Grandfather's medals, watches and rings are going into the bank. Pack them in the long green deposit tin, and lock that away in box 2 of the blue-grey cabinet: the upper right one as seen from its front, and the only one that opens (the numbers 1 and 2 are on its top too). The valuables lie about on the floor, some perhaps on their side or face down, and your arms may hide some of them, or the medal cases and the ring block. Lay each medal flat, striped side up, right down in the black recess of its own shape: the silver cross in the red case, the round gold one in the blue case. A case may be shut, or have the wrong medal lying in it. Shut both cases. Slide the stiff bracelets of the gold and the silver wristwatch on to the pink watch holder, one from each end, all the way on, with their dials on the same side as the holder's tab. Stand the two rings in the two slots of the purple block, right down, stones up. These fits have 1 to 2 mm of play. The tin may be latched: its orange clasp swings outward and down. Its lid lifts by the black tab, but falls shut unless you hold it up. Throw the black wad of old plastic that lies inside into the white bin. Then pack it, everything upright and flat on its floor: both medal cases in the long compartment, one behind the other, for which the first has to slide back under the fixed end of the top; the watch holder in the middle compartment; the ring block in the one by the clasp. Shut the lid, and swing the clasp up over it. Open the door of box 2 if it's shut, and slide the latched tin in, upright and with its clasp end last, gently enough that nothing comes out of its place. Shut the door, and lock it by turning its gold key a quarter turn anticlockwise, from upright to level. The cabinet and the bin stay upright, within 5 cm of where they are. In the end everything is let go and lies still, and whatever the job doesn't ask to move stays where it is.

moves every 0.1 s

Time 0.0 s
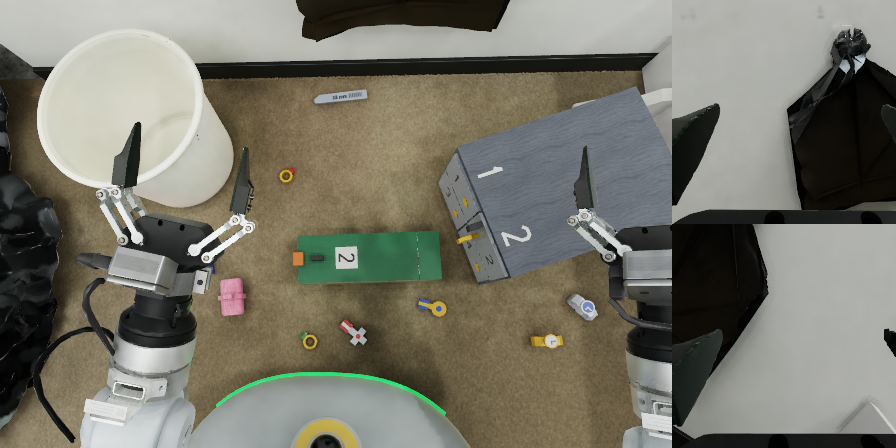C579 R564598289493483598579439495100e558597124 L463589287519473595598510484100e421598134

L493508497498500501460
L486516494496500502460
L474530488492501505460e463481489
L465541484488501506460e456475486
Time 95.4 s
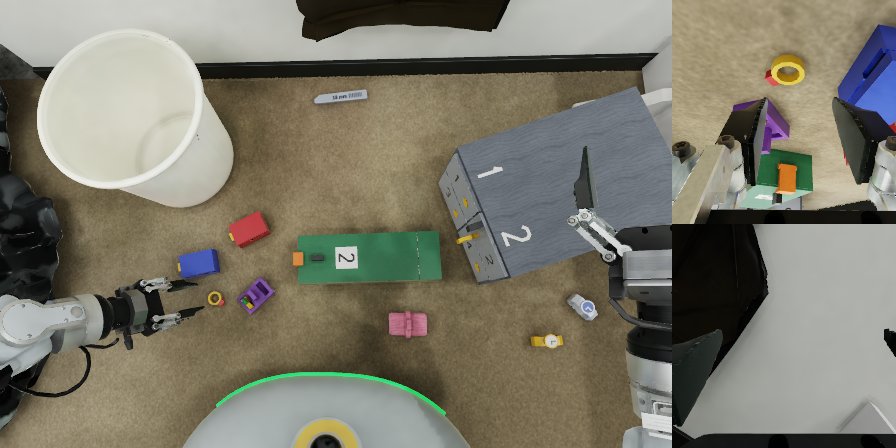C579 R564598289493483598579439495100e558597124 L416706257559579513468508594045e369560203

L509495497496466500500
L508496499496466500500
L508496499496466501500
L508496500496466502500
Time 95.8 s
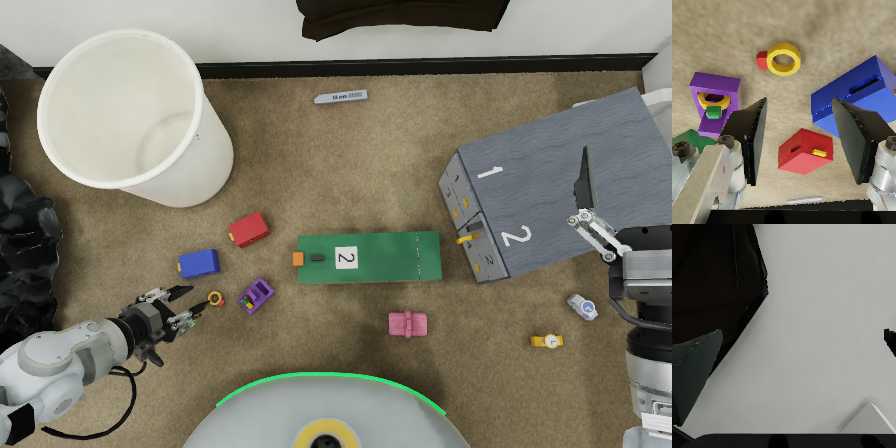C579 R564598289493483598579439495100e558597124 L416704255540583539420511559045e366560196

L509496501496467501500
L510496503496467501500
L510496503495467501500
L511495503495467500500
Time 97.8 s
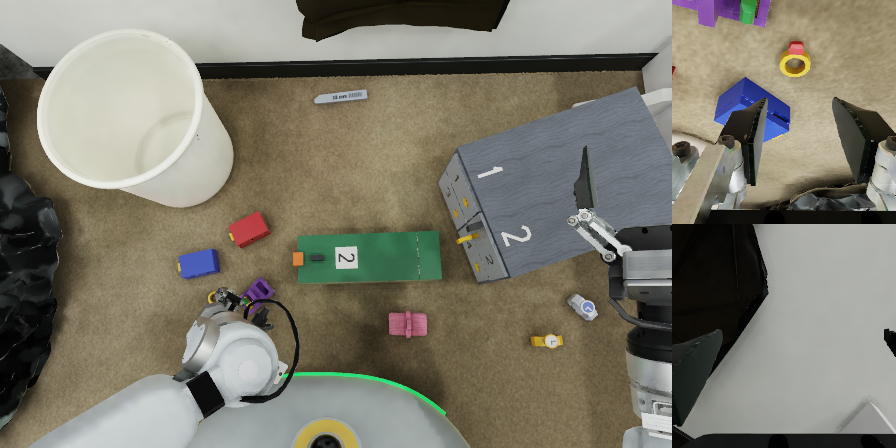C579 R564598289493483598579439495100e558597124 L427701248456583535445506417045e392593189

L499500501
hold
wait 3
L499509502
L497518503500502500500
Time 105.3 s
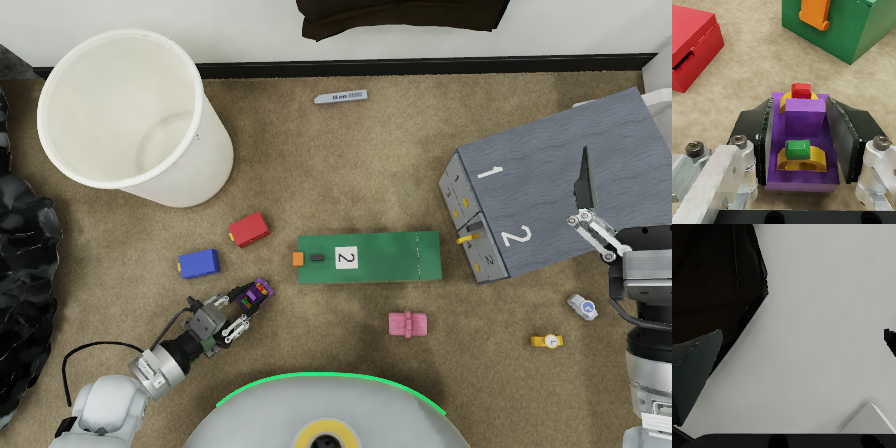C579 R564598289493483598579439495100e558597124 L449708257554555563575503433036e411603157

hold
hold
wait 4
L496491496
L493482492
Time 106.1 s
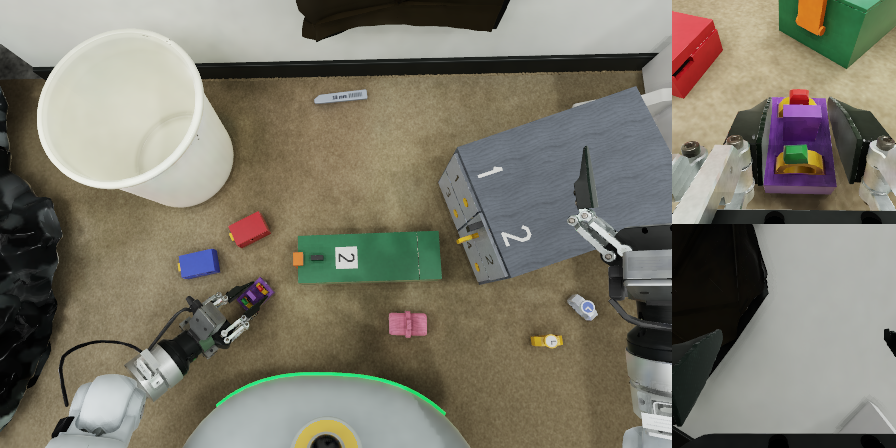C579 R564598289493483598579439495100e558597124 L449705256555555563574503432039e410602156

L492477491499505503500
L494477492499510506500
L502478502501520512500
L510483505500528516500
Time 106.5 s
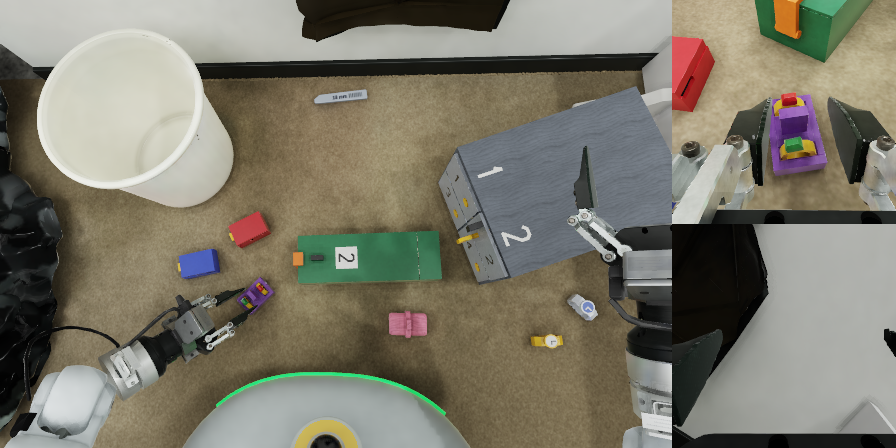C579 R564598289493483598579439495100e558597124 L447699252559564549556511418039e401597154

L515483515501531517500
L518483520502531517500
L521486519503531517500
L522487519504531517500
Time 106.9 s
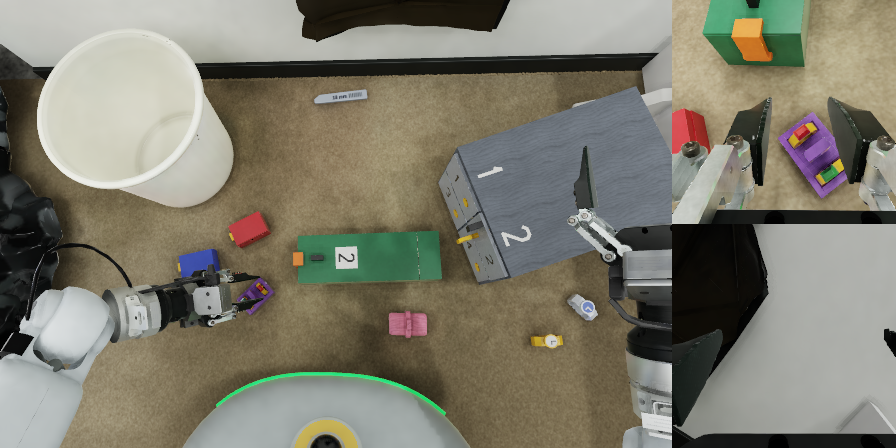C579 R564598289493483598579439495100e558597124 L452695256557579523510522403039e394595169

L522488518505531516500
L523488518507531516500
L522489517507532515500
L523489515507532514500
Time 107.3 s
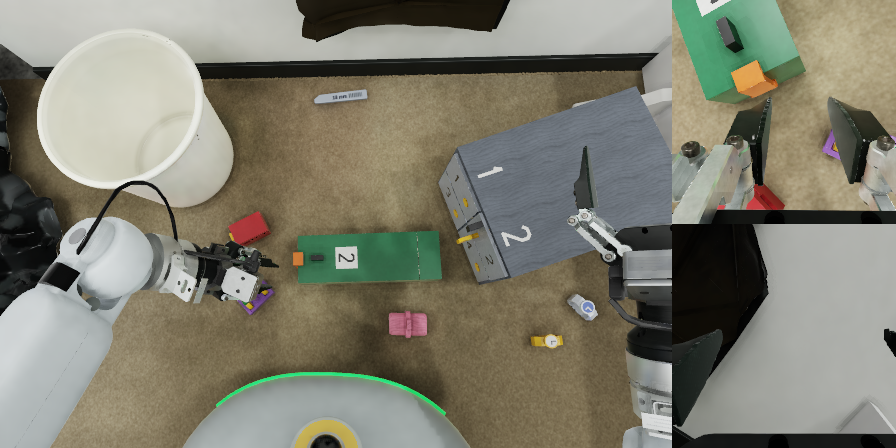C579 R564598289493483598579439495100e558597124 L458693260543590508460526412039e395595187

L523490516508532514500
L523490513508532514500
L522491512508533513500
L521491510508533512500
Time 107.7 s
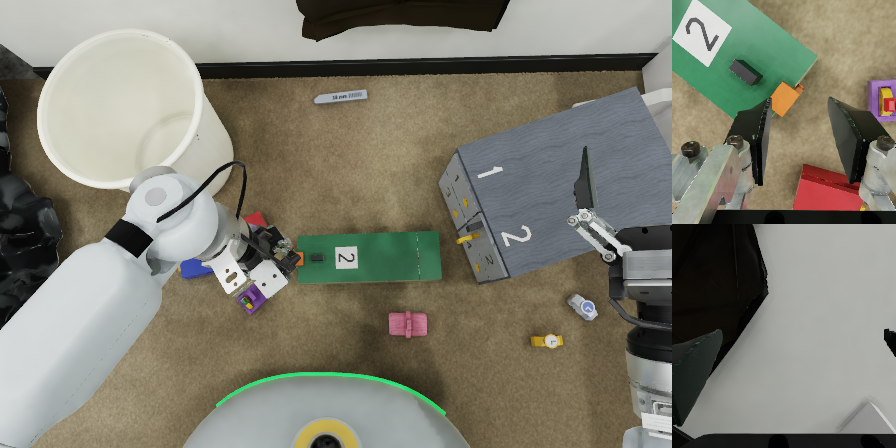C579 R564598289493483598579439495100e558597124 L463691265525597503420522445039e400594201

L519493509508532512500
L518495508507532512500e506488535
L515497505506527509500e503485534
L509498506506523508500
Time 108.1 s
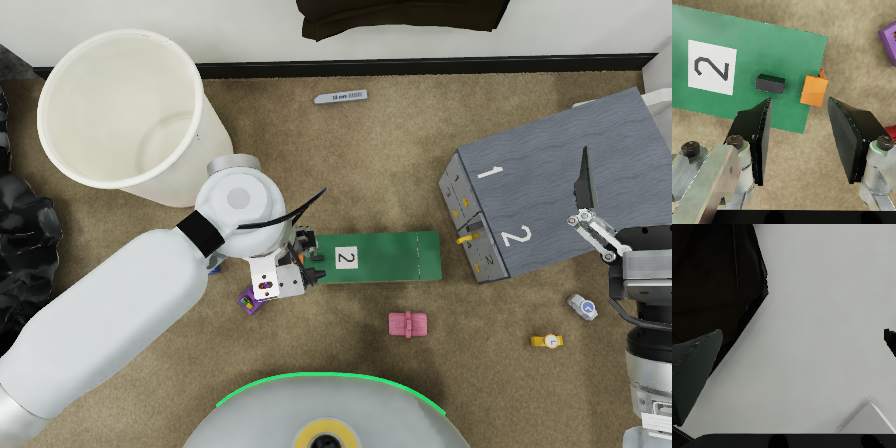C579 R564598289493483598579439495100e558597124 L467689268511599505402512485039e403590213

L505500502503517506500
L507500500502511504500e501489519
L504500501501505502500e498489515
hold
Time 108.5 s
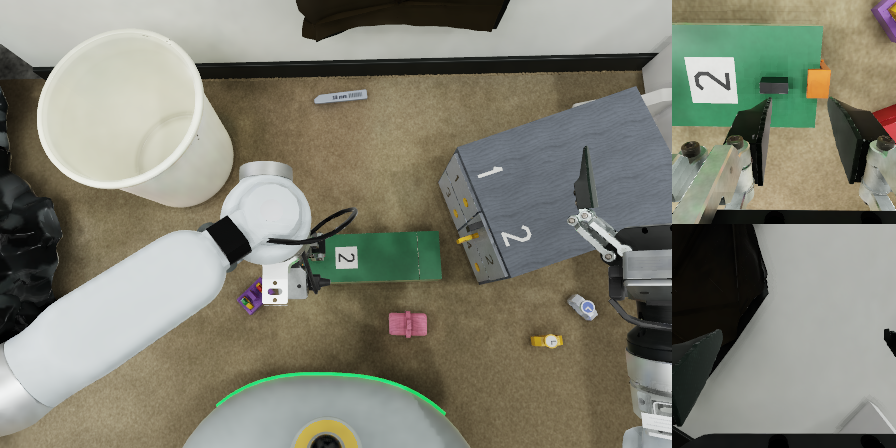C579 R564598289493483598579439495100e558597124 L468689269507600507400507499039e404587219

hold
hold
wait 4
L500509500
L499517500
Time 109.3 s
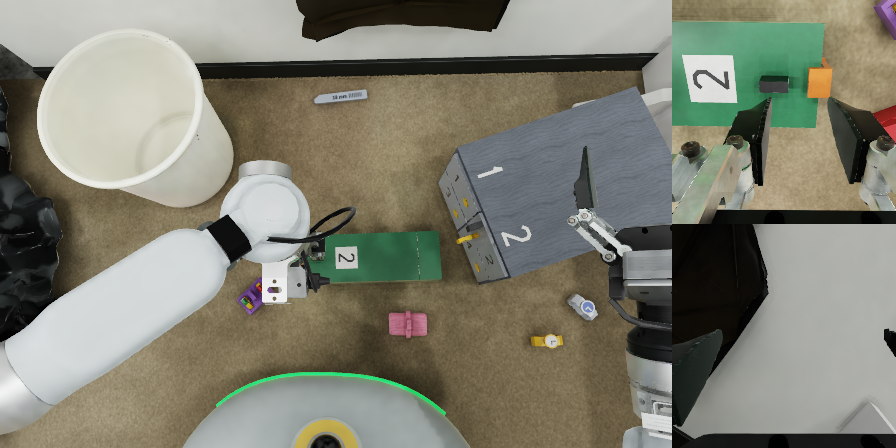C579 R564598289493483598579439495100e558597124 L468690269507599507400508498039e404587219

L499523499500499501500
L500525497e507498508
L501520496e504495511
L498515498
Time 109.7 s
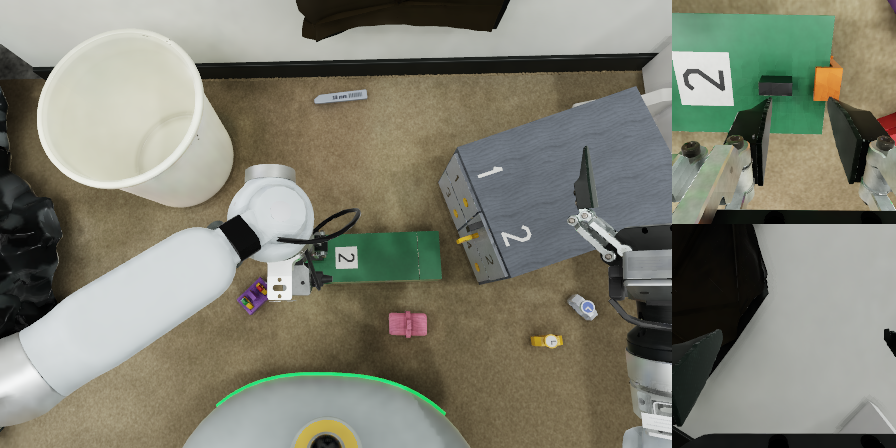C579 R564598289493483598579439495100e558597124 L468696271508599508400508498039e406587221

L500500500500500500500
L500500500
L503499506
L500502502
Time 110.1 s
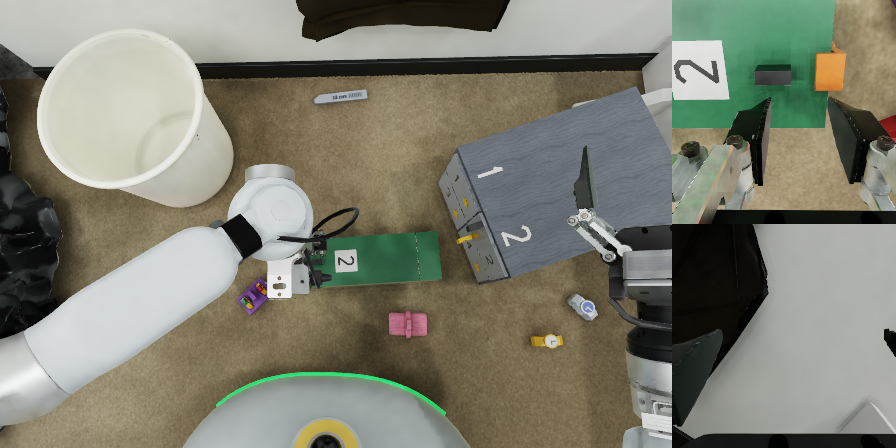C579 R564598289493483598579439495100e558597124 L468697271508599507400508498039e407588221

hold
hold
hold
L502500500501500500461
L502500500501500500461
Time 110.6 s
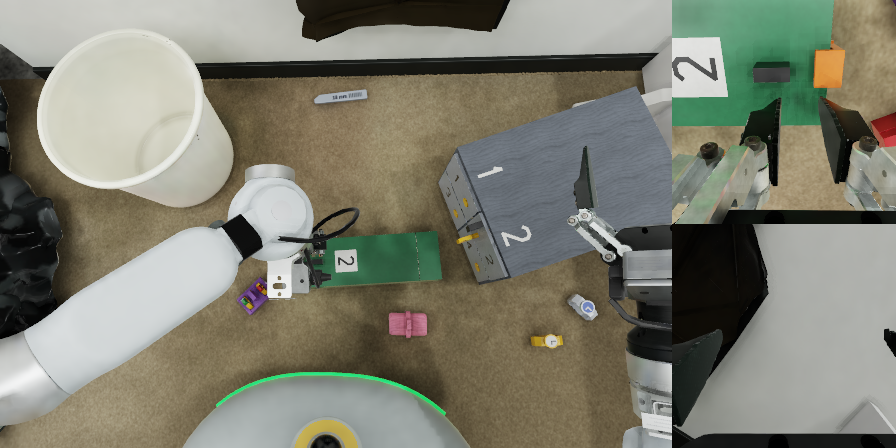C579 R564598289493483598579439495100e558597124 L468697271507599508400508498017e407588221

L502500499500500500473
L501501499500500500493
hold
hold
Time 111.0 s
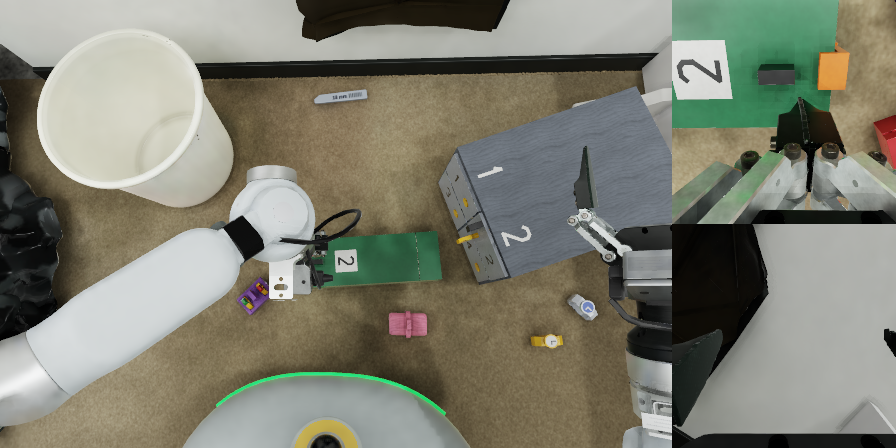C579 R564598289493483598579439495100e558597124 L468697271508599508400508498000e407588221

hold
L500494499
L500489498
L500491492500498500500
L499495486499497501500e491494501
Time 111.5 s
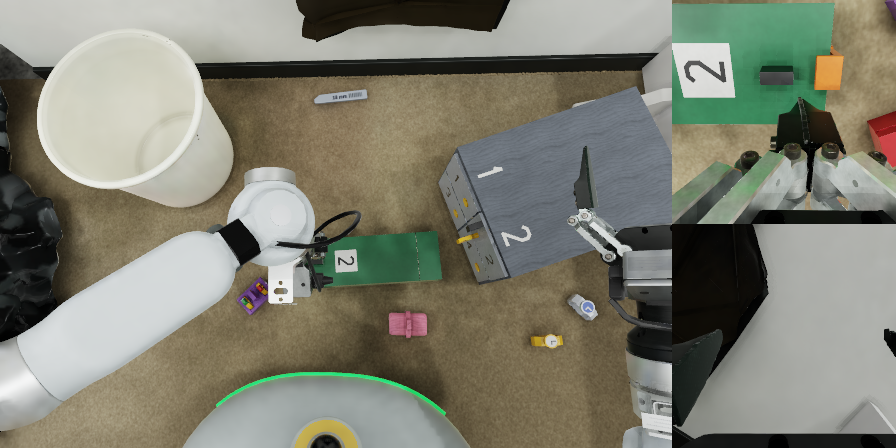C579 R564598289493483598579439495100e558597124 L468694269507599508400507496000e405587220

L499504488e496495504
L498510498
L497511502
L499510501
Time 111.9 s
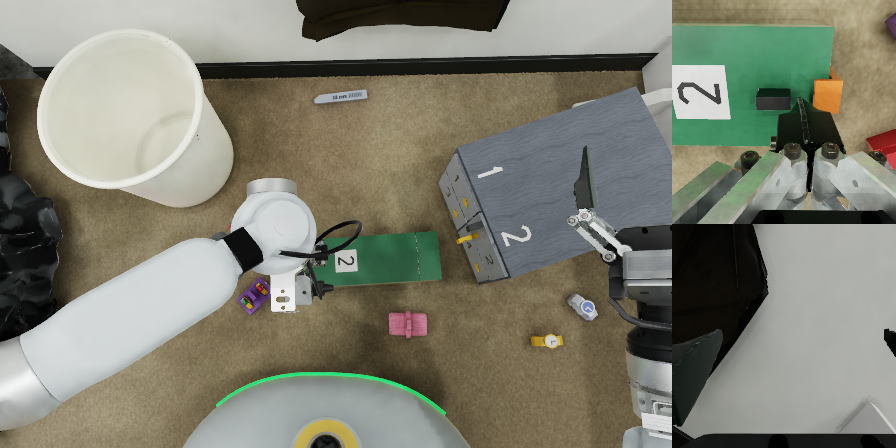C579 R564598289493483598579439495100e558597124 L468698267506600508400507495000e405587221

L500508500
L500508499e502497506
L497504499e497494506
L492500501
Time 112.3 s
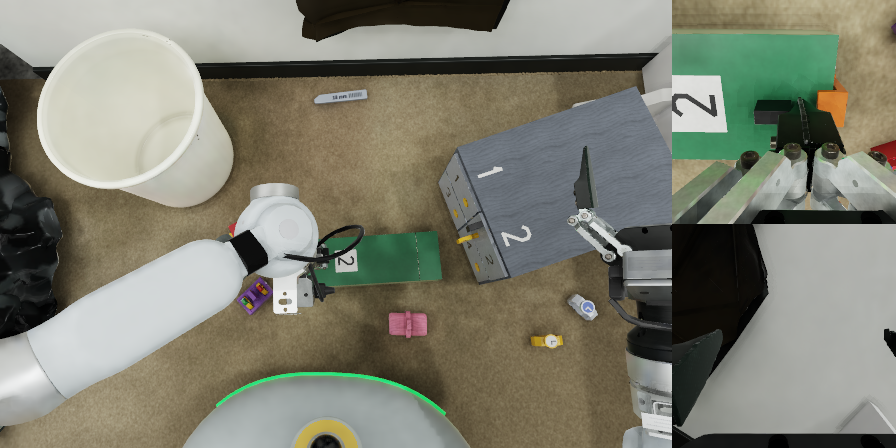C579 R564598289493483598579439495100e558597124 L468700266506600507400507496000e405586222

L486499502
L484499500
L480502499
L478505499
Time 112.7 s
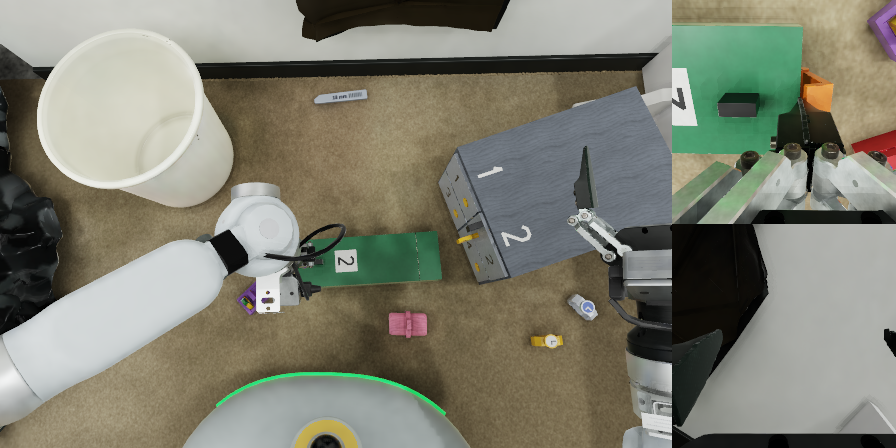C579 R564598289493483598579439495100e558597124 L463700267507599508400507495000e402584221

L480509498e491492502
L484511497e494493504
L490499500
L494489502
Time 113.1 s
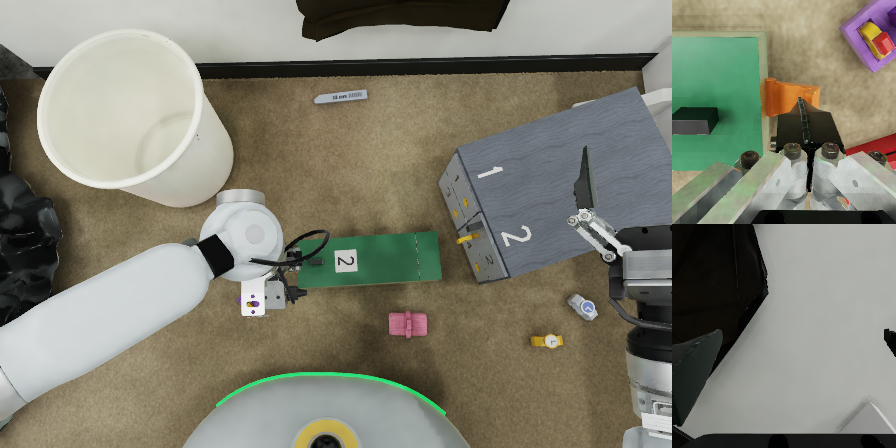C579 R564598289493483598579439495100e558597124 L457703265506600507400506496000e399582222

L498478504
L500472504
L501475505
L502482504
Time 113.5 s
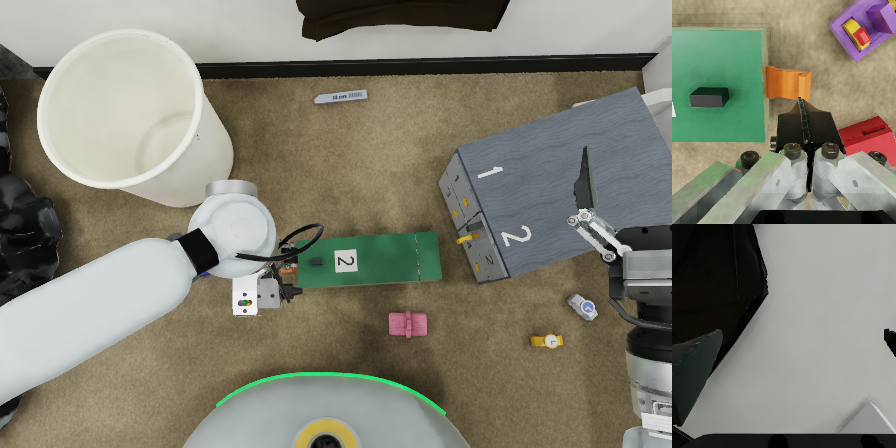C579 R564598289493483598579439495100e558597124 L457694265506600507400506496000e395579222

L501490503e496492505
L500495503e497493505
L498498502
hold
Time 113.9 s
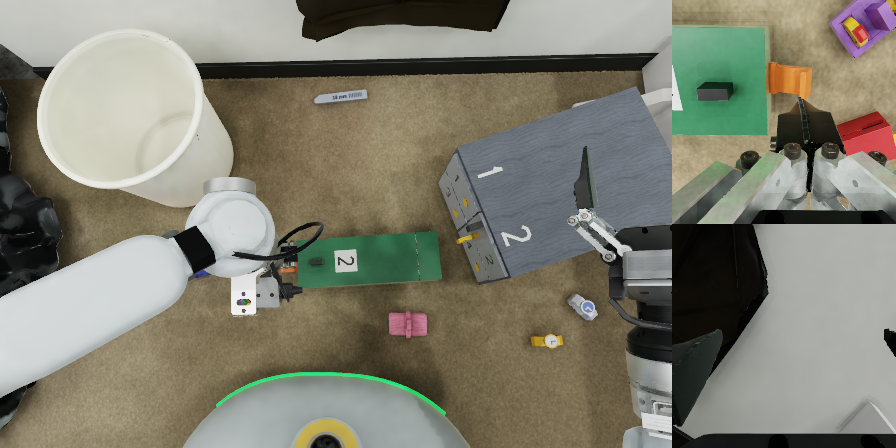C579 R564598289493483598579439495100e558597124 L457693266506600507400506496000e395577223

hold
hold
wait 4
R501507493501500503468 L492496495501499500500
R502513486501499506468 L484492490
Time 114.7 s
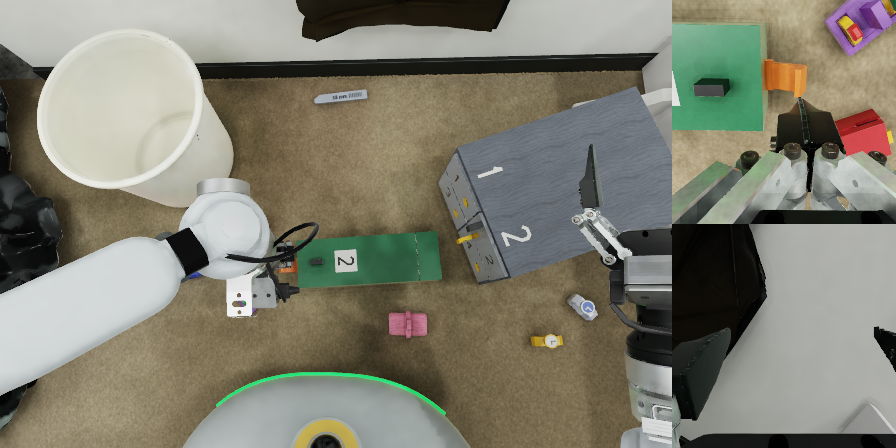C579 R564599288493481598581442494083e559596123 L455691265506599508400507495000e391575221

R505529474500498511478e524485485 L469487478501500499500
R506537465500497515494e533481483 L461482471
R505552459493495518500 L452477465
R507554456488494521500 L454474464501500499500
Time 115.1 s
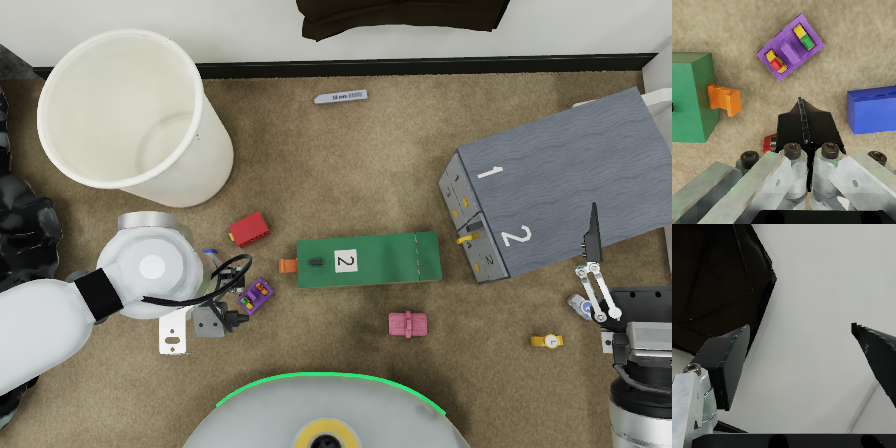C579 R566614274494481598593464499069e568589116 L437683255507599510400508494000e376565211

R509554457483495519500e536466478 L454474464
R510555459478496518500e539462480 L454475464499500500500
R507556461474498515500 L462478470
R508555463472500511500 L468481476499501501500
